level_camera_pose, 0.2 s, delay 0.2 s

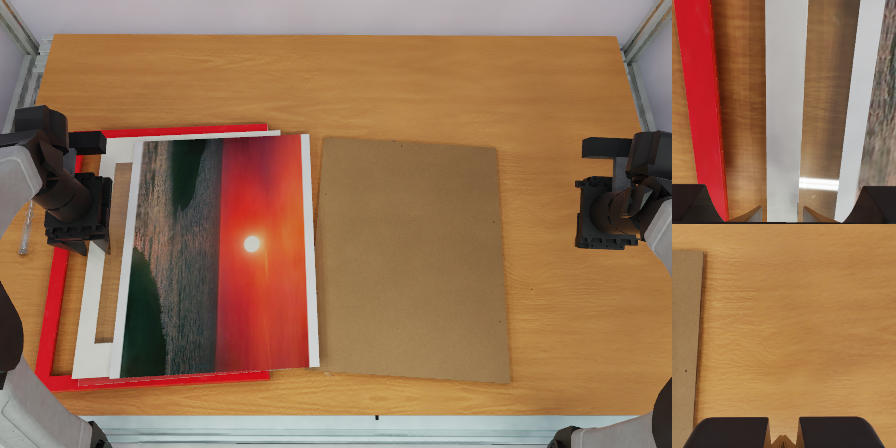R 386 779 311, 1 92 40, 100 0 -4, 0. L -365 810 308, -1 100 9, 100 0 7, 35. Camera 843, 1 92 40, 100 -2 0
R596695328501592540600500496000 L409702327499600509600500507035

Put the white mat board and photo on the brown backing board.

L409703327499600509600500507026
